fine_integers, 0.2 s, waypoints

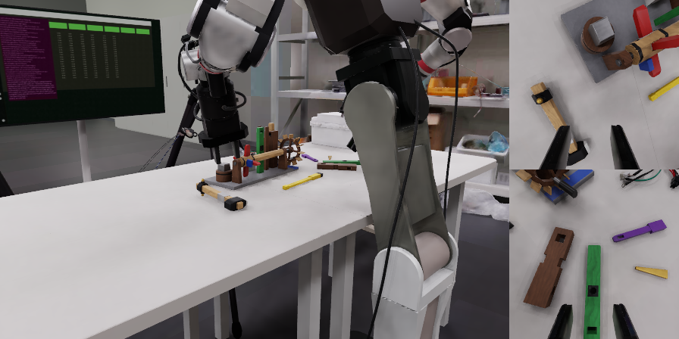R 193 -361 60, 39 44 -81, 75 -66 0, 40. L 196 194 108, 12 -27 -96, -34 -92 21, 39. Camera -592 821 316, 72 -66 -24, -68 -74 0
19256,-36124,5996,-25204,-11474,-8213,3977,19635,19401,10804,28456,-4754,2407,3911

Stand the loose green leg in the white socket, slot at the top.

17696,-37813,4720,-24445,-10796,-9712,4036,19292,19554,10734,29467,-3260,1949,4018
